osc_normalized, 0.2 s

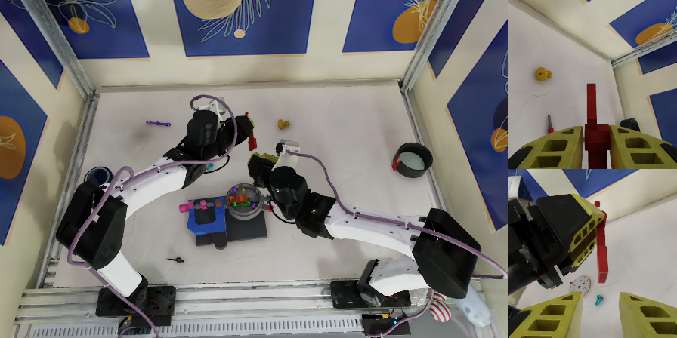R 304 -27 227, 90 37 -25, 19 -83 -53, 23. L 411 1 226, 70 -64 -32, -15 -58 80, 16. Camera -175 -7 977, 51 0 -86, -3 -100 -1

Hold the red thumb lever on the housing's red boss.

[0.067, 0.043, 0.008, 0.055, -0.028, 0.041, 0.49, 0.000, 0.000, 0.000, 0.000, 0.000, 0.000, 1.00]
